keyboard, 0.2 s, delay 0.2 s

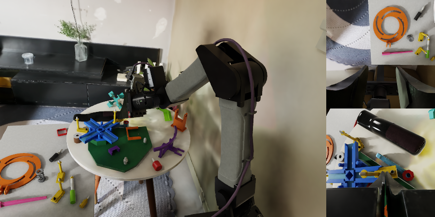R -100 488 675, -76 50 41, 61 37 70, 1. L -427 323 457, -9 91 41, 98 0 21, 47. Camera 560, 6 55 83, 99 -11 0

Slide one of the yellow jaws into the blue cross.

R> r1
